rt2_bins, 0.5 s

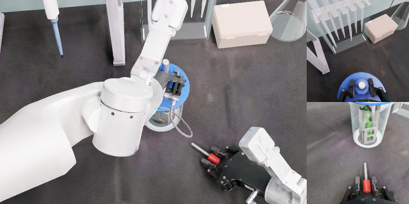R 420 -113 14, 60 62 -49, 72 -69 0, 25. L 546 -25 141, 66 -29 -69, -42 -91 -1, 30. Camera 167 24 784, 45 -3 -89, -8 -100 0

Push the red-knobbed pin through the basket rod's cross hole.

0 128 128 131 128 128 128 254 129 128 130 128 129 128 103
